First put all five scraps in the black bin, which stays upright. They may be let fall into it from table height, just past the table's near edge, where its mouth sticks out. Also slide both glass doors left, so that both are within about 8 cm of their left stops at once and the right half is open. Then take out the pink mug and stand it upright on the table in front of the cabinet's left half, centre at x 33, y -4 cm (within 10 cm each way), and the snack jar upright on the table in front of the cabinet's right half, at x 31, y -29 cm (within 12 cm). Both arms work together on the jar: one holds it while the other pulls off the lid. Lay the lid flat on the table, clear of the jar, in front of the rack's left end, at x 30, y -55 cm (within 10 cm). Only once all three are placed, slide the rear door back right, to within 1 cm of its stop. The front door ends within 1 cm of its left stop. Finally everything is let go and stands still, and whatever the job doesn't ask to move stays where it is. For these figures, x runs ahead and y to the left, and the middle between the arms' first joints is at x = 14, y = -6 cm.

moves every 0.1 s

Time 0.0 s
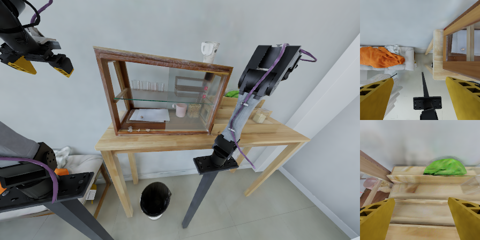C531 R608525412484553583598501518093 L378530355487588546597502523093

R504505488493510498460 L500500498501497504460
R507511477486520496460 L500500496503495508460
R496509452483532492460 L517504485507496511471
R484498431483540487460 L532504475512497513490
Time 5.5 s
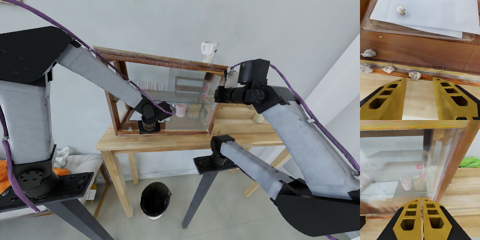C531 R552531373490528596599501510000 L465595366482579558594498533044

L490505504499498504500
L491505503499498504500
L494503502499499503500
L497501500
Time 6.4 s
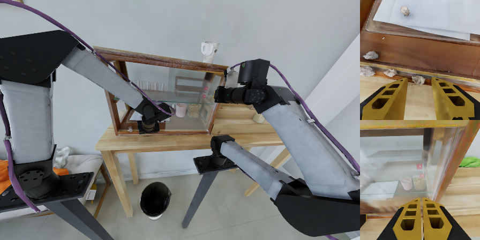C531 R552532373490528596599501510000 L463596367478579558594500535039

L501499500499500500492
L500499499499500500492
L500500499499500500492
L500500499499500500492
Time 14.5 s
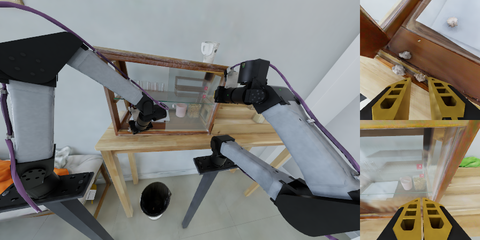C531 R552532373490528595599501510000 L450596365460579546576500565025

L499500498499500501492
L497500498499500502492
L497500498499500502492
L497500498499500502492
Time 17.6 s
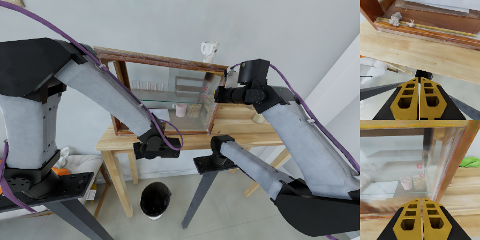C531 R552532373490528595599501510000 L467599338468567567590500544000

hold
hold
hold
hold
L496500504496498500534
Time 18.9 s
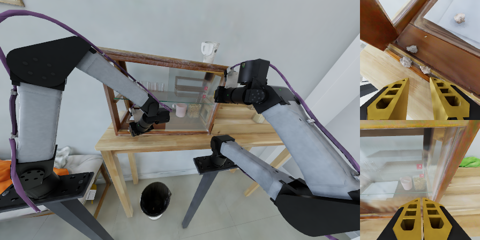C531 R552532373490528595599501510000 L449596361452578541571506571034

L501492525500498487500
L505497516500500489500
L505500512500500491500
L505500512501500491500
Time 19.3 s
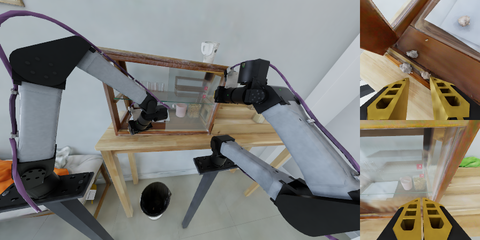C531 R552532373490528595599501510000 L448596363453579539570507571034

L506499512502500491500
L506499512502499491500
L505499512502499491500
L505499512502499491500
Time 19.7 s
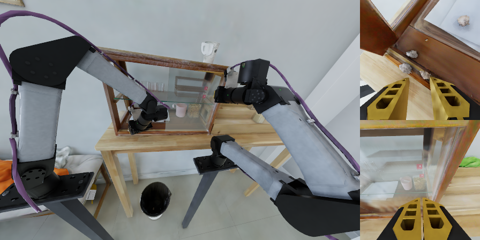C531 R552532373490528595599501510000 L448596363453580539571507570034

L505499511502499491500
L505499509502499493500
L504499508503499494500
L504498508503500496500
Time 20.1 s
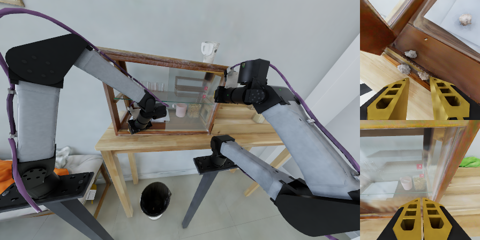C531 R552532373490528595599501510000 L448596363457582537571506571034

L504499508504500497500
L504498508504500498500
L504498508504499498500
L504498508504499498500
L504498508504499498500
L504498508504499498500
L504498508504499498500
L504498508504499498500
L503495507504499498500
L501492506504499498500
L501494508504499498500
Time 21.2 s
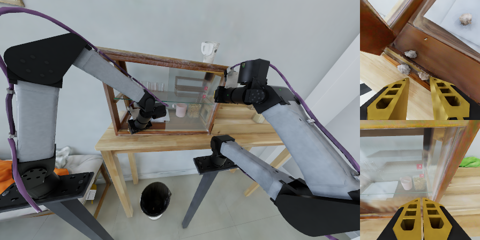C531 R552532373490528595599501510000 L448596363457583536571505571034

L500495510504499498500
L501497509504500498500
L501498509505500499500
L501498509505499499500
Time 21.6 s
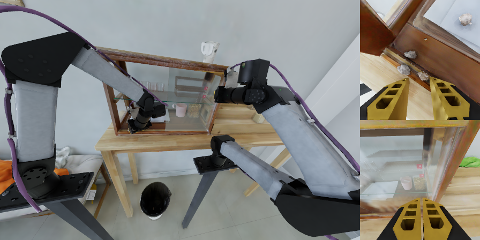C531 R552532373490528595599501510000 L448596363458583536571505570034

L501498509505499499500
L501498509505499499500
L501498509505499499500
L501498509505499499500
L501498509505499499500
L501498509505499499500
L501498509505499499500
L501498509505499499500
L501498509505499499500
L501498509505499499500
L501498509505499499500
L501498509505499499500
L501495506505498499506
L501493503505497499506
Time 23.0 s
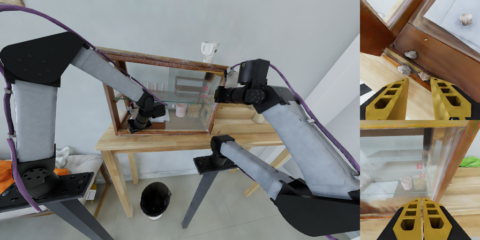C531 R552532373490528595599501510000 L448596363458583536571506570036

L499487500507497499500
L498481497509497498500
L490481498510496498500
L484483499510497499500
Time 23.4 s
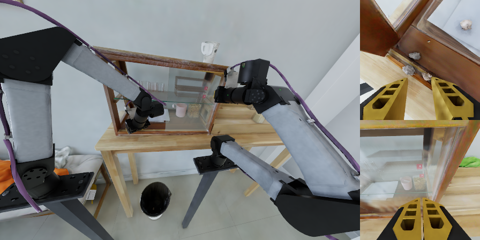C531 R552532373490528595599501510000 L445594362459583538570501571039

L483491501507497500500
L484498503505498502500
L490500503504499502500
L492500502502500503500
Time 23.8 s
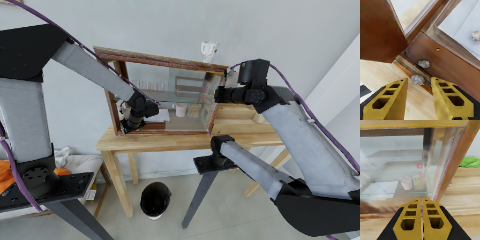C531 R552532373490528595599501510000 L440596362458582538567500574039

L496496501502501503500
L499494501502501503500
L500494500502501503500
L501494499502502503500
L501494499502502503500
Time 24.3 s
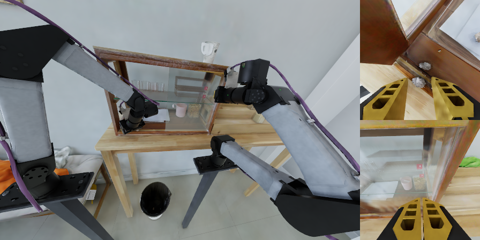C531 R552532373490528595599501510000 L439596363458582538566500575039

L501494499502501503500
L500495499502501503500
L500495499
L501496498
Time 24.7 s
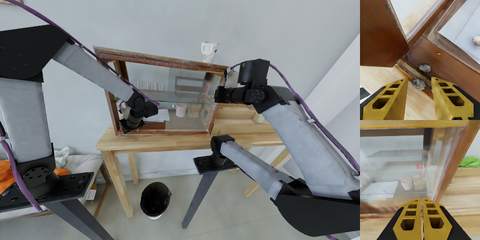C531 R552532373490528595599501510000 L438595364456580540567500575039

L502497498
L501498498
L500498498
L500498499
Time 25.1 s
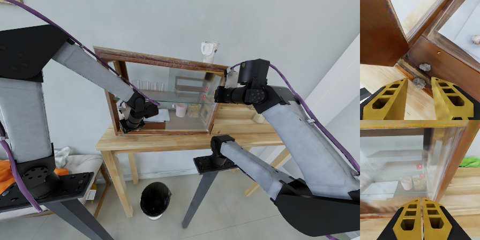C531 R552532373490528595599501510000 L438595363455580540567501574039

hold
hold
L501498501
L502498501
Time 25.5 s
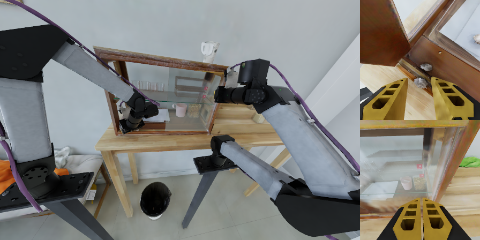C531 R552532373490528595599501510000 L438595363455580540567501574039

L502498501
L502499502
L502499502
L501499501
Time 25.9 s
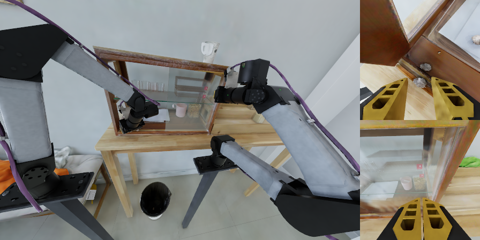C531 R552532373490528595599501510000 L439595363455580540567501574039

hold
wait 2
L500502500499500499495
L501504500499500499495
L501504500500500499495
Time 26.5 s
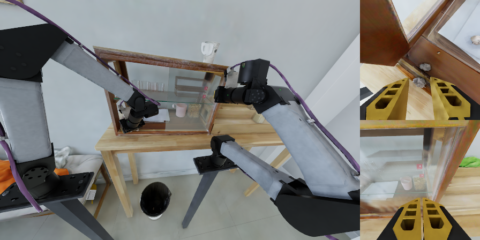C531 R552532373490528595599501510000 L439594363455580540567500574034

L501504500
L501504500
L501504500
L501504500
L501504500
L501504500
L501504500
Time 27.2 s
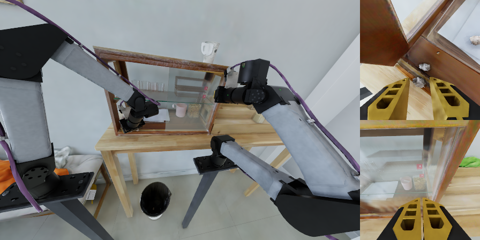C531 R552532373490528595599501510000 L439594363456580541567500574033

L500504499
L499504498
L499503498
L499503498
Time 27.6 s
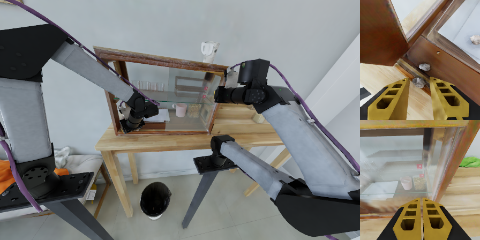C531 R552532373490528595599501510000 L439595363456580541567499574033

L500502499
L500502499
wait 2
L500501499499500501495
L499501499499500501495
L499501499499500501492
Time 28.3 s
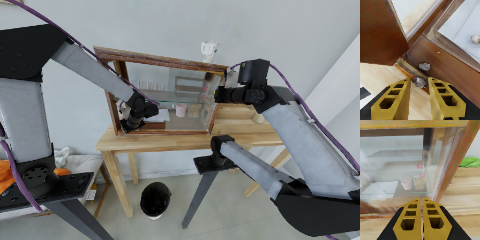C531 R552532373490528595599501510000 L439595363456580541567499574027

L499501499499500501492
L499501500499500501492
L499501500499500501492
L499501499499500501492
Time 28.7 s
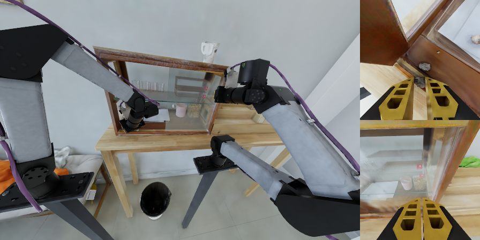C531 R552532373490528595599501510000 L439595363456580541567499574015

L500500500499500501493
L500500500499500501494
L499501499499500501495
L500500500499500501495
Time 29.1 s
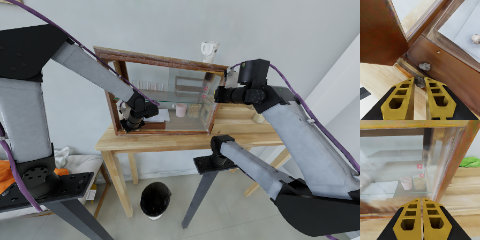C531 R552532373490528595599501510000 L439595363456580540567499574014

L504497494501501501506
L508494489503502502500
L526495475505508504500
L541497463508513506500
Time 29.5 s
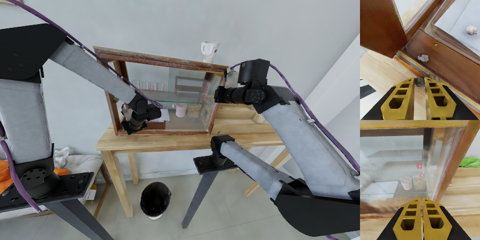C531 R552532373490528595599501510000 L445595358458579544572499570014

L550501455510518508500
L549506453511519509500
L539507461511516508500
L532505469511514506500
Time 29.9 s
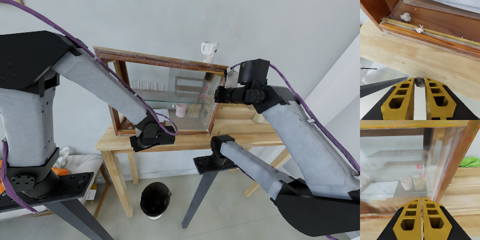C531 R552532373490528595599501510000 L462599341465574558586502550014

L522499483510509503500
L515496491508506502500
L507494499507503501500
L503493503506501502500
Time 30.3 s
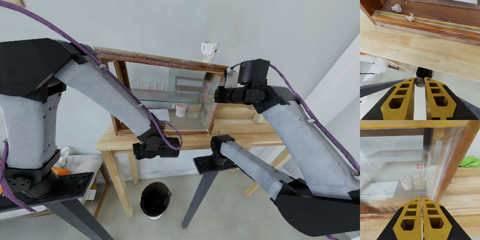C531 R552532373490528595599501510000 L467601337468571563590501544014

L500493504505501502500
L500493504505501502500
L499493503505501502500
L499493503504501502500
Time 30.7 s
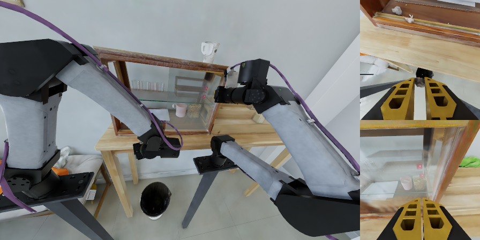C531 R552532373490528595599501510000 L467600337468570564590500544014

L499494503503501501500
L500496502
L500497501
L500498501
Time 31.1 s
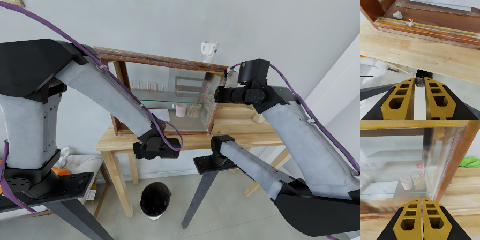C531 R552532373490528595599501510000 L467599338468568566590500544014

hold
hold
hold
L504500505495504499526
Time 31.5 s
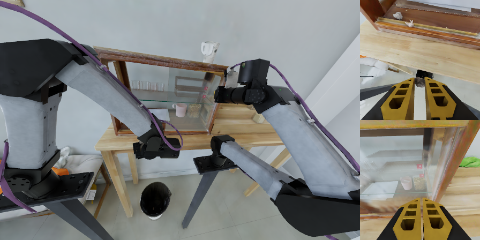C531 R552532373490528595599501510000 L467599338468568566590501543019

L507501510490509499527
L500495525485512497515
L493488539481514493500
L482482549482516491500
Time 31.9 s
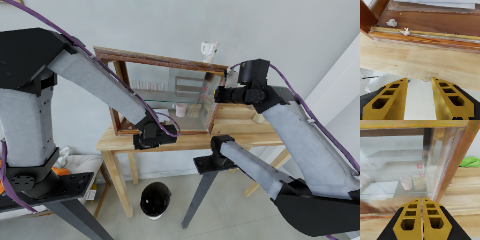C531 R552532373490528595599501510000 L463596347471575559593506537040

L480481551485520490500
L480486545490521491500
L482488541494521491500
L489493532498518491500
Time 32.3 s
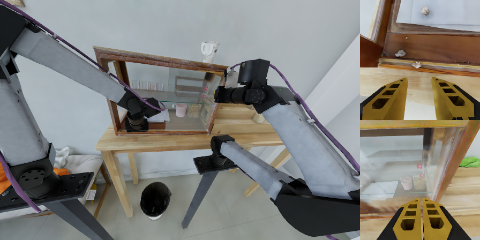C531 R552532373490528595599501510000 L451591360478582553595507529040

L496495528501515490500
L503503520502511491500
L505508515502508492500
L506511509502506493500
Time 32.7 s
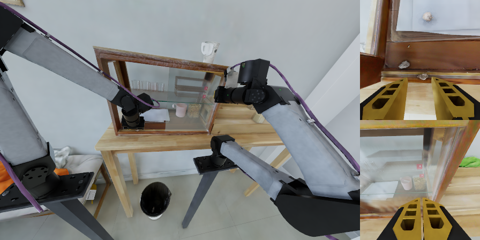C531 R552532373490528595599501510000 L446593365483584552598507521040

L506513505500504494500
L508510504500503494500
L509507506501503493500
L509507506501503493500
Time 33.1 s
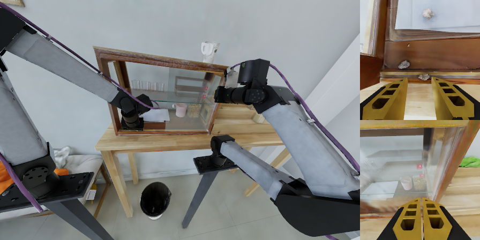C531 R552532373490528595599501510000 L446594365484584552598507520040

L509507505501503493500
L508507505501502494500
L508506506501502494500
L508504506501502494500
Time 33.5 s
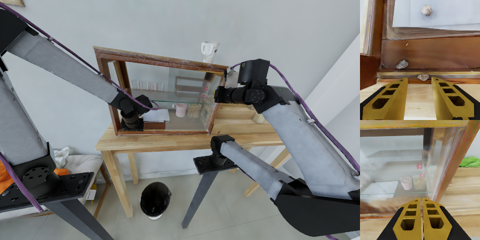C531 R552532373490528595599501510000 L446595365486584552598505519040

L507502506501502495500
L506501504502501496500
L504500503
L502500502
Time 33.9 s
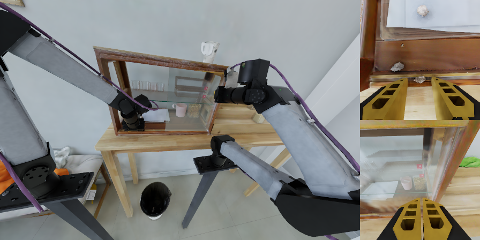C531 R552532373490528595599501510000 L447596366490584553598501518040

hold
hold
hold
hold
L499501500500500501495
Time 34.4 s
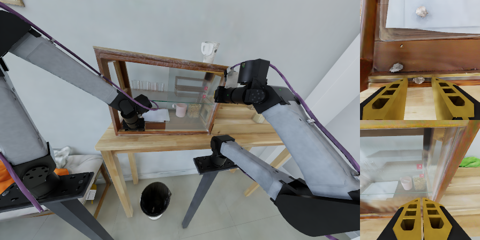C531 R552532373490528595599501510000 L448596367490584553598500518039

L498502500500500501495
L498502500500500501493
L498502500
L499501500
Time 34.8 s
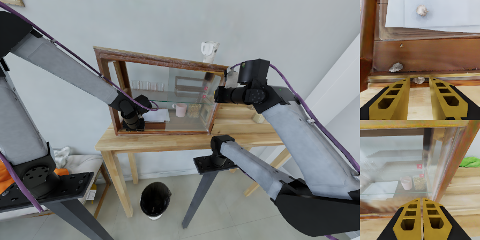C531 R552532373490528595599501510000 L448596367490584553598501518031

hold
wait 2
L499500501500500500495
L499500501500500500495
L499500500500500500492
